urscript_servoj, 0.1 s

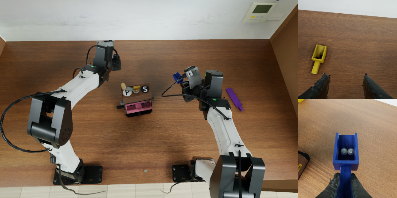R joints -6 72 43 -14 -26 -22, 355 -206 176, 70 37 -61, 47 -88 0, 11. L joints -19 108 76 -7 -10 -16, 509 116 155, 78 -7 -63, 0 -99 10, 40. Camera -46 -36 878, 43 -2 -90, -2 -100 2
servoj([-0.1007, 1.2512, 0.7584, -0.2381, -0.4529, -0.3757]) # right
rq_move(225) # right
servoj([-0.3233, 1.8835, 1.3193, -0.1256, -0.1780, -0.2717]) # left
rq_move(147) # left

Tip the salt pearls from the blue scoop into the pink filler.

servoj([-0.1091, 1.0874, 0.7130, -0.3524, -0.4742, -0.3898]) # right
rq_move(255) # right
servoj([-0.2631, 1.8866, 1.2174, 0.0210, -0.1044, -0.1713]) # left
rq_move(148) # left
